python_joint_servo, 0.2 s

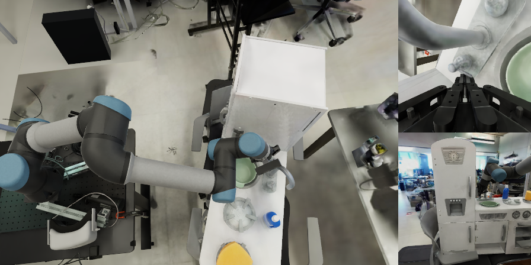R joints -188 -29 51 -137 -79 69, 945 45 146, 45 12 -89, -86 -22 -46, 1. Camera 633 -270 1133, 3 41 -91, 100 -7 0
arm.servo_j([-3.284, -0.514, 0.895, -2.400, -1.387, 1.212])
arm.gripper.move(0.001)

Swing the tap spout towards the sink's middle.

arm.servo_j([-3.304, -0.553, 0.962, -2.428, -1.377, 1.192])
arm.gripper.move(0.000)
